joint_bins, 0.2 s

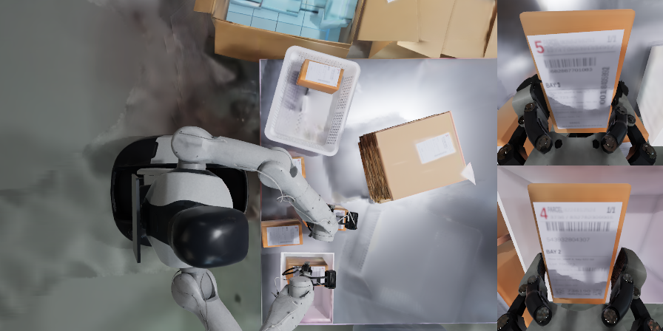R joints 47 -50 -71 -107 53 27 21, 430 -299 135, 27 0 -96, -1 -100 0, 99. L joints -12 -103 37 -48 -54 39 -44, 510 -63 127, 21 -3 -98, -12 -99 0, 92. Camera 185 220 2000, 0 -3 -100, 100 -1 0

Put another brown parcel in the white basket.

128 128 128 128 128 128 128 223 128 128 128 128 128 128 129 108
